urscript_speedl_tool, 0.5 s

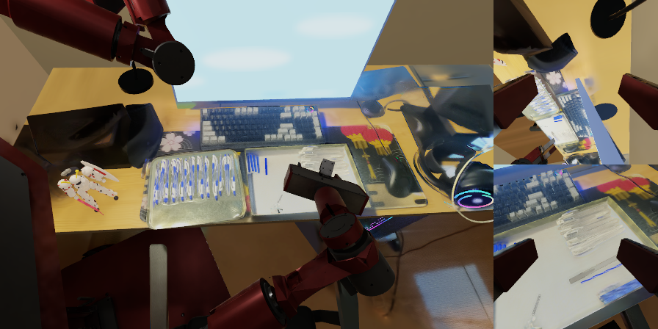R 202 533 287, 19 70 69, 95 4 -31, 92. L -269 351 552, 1 100 1, 23 -1 97, 92. Camera 614, 3 86 50, 100 -4 0

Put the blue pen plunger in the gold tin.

speedl(in_tool([0.032, -0.182, 0.085, 0.25, -0.63, -0.28]), a=5) # right
rq_move(1) # right
speedl(in_tool([0.000, 0.000, 0.000, 0.00, 0.00, 0.00]), a=5) # left
rq_move(3) # left
